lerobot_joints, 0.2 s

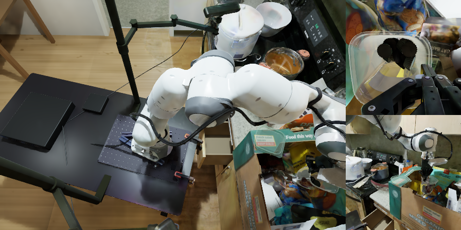R joints -8 19 6 -98 -3 118 -81, 649 -33 709, 1 -1 -100, -98 18 -1, 2. Camera 161 -354 1513, -12 47 -88, 97 24 0
{"j1.pos": -7.6, "j2.pos": 19.1, "j3.pos": 5.6, "j4.pos": -98.5, "j5.pos": -3.0, "j6.pos": 117.9, "j7.pos": -81.0, "grip.pos": 2}

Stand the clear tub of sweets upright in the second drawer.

{"j1.pos": -8.0, "j2.pos": 19.4, "j3.pos": 5.8, "j4.pos": -97.9, "j5.pos": -2.4, "j6.pos": 117.6, "j7.pos": -81.4, "grip.pos": 0}
